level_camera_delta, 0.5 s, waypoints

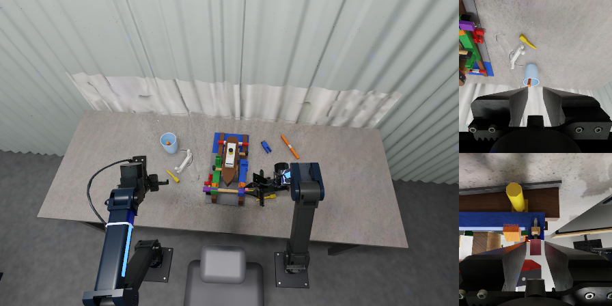R 78 1078 387, -88 48 1, -7 -11 -99, 25. L -302 861 348, -6 82 57, -100 -2 -9, 22. Camera 1173, 0 88 47, 100 0 0

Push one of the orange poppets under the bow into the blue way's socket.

R516476502499501499501 L497500551499495498514
